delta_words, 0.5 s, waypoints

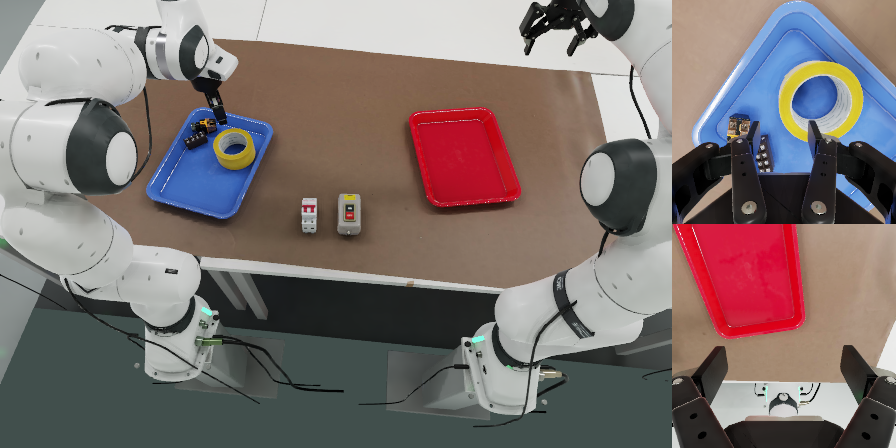R 464 611 722, 2 99 -10, 100 -3 -5, 88. L -300 863 766, 3 100 -2, 39 -3 -92, 49. Camera 988, 2 89 45, 100 -2 0

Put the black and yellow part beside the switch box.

L left 52 down 49 away 48 tipaway 1 cw 10 tipleft 2 close 1
